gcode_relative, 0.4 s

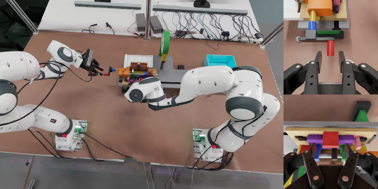R 324 25 209, 62 2 -78, -4 100 -1, 64. L 393 309 223, 2 -64 -76, -100 -3 0, 33. Camera -163 -22 1113, 41 2 -91, 7 -100 1

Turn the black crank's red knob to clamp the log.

T1 G91 G1 X12.4 Y0.1 Z-16.3
T2 G91 G1 X-0.2 Y-6.3 Z-9.0 A0.0 B0.0 C0.0 S32.8
